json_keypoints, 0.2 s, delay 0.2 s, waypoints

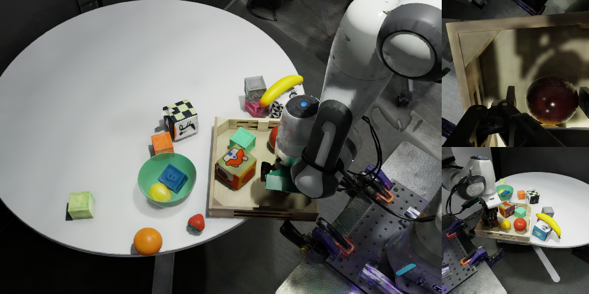R 353 29 36, -1 0 -100, 83 56 -1, 70. Camera 85 590 1110, 37 -42 -83, -75 -66 0
{"arm": {"points": [355.1, 28.9, 156.2, 315.9, 3.9, 36.7, 391.0, 54.2, 35.7]}}

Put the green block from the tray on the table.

{"arm": {"points": [357.2, 25.2, 212.7, 316.7, 4.3, 92.7, 397.0, 46.7, 92.6]}}
